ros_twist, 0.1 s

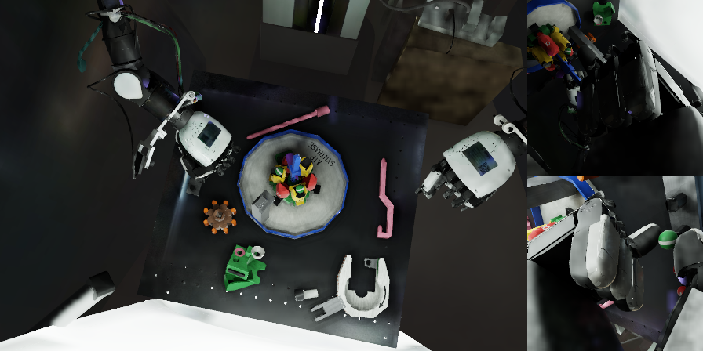R 439 -173 31, 4 1 -100, -34 -94 -3, 13, tips 20 90 71, 20 52 75, 16 74 8, 35 72 0, 52 73 -14. L 425 283 204, -14 -43 -89, 77 -61 17, 65, tips 32 -114 71, 29 -24 74, 20 -72 11, 36 -69 -3, 50 -67 -14. Camera 735 22 1182, -25 -5 -97, -22 98 0

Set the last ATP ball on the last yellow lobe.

right_twist: {linear: {x: -0.003, y: 0.000, z: 0.051}, angular: {x: 0.00, y: 0.00, z: 0.00}}
right_gripper: {position: 0.000}
right_thumb: {thumb_x: 0.000, thumb_y: 0.000, thumb_z: 0.000}
right_index: {index_x: 0.000, index_y: 0.000, index_z: 0.000}
right_middle: {middle_x: 0.000, middle_y: 0.000, middle_z: 0.000}
right_ring: {ring_x: 0.000, ring_y: 0.000, ring_z: 0.000}
right_little: {little_x: 0.000, little_y: 0.000, little_z: 0.000}
left_twist: {linear: {x: 0.000, y: 0.000, z: 0.000}, angular: {x: 0.00, y: 0.00, z: 0.00}}
left_gripper: {position: 0.070}
left_thumb: {thumb_x: 0.000, thumb_y: 0.000, thumb_z: 0.000}
left_index: {index_x: 0.000, index_y: 0.000, index_z: 0.000}
left_middle: {middle_x: 0.000, middle_y: 0.000, middle_z: 0.000}
left_ring: {ring_x: 0.000, ring_y: 0.000, ring_z: 0.000}
left_little: {little_x: 0.000, little_y: 0.000, little_z: 0.000}
